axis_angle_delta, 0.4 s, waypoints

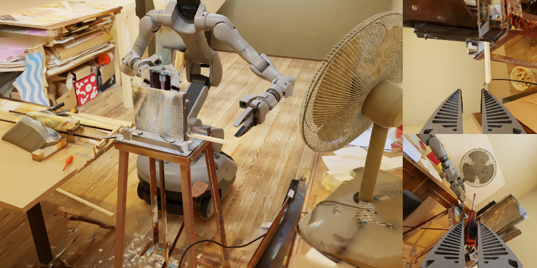R 508 129 227, 53 84 -13, 57 -24 79, 26. L 658 557 162, 95 -23 -23, -23 1 -97, 43. Base. Camera 1926 997 825, -81 -38 -46, -43 90 0

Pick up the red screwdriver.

right position: -1.0 0.3 -0.2; rotation: -0.77 -0.08 0.64 1.4; gripper: 1.6
left position: 0.0 0.0 0.0; rotation: 0.08 1.00 0.03 0.1; gripper: 4.5
base: 0.0 0.0 0.0
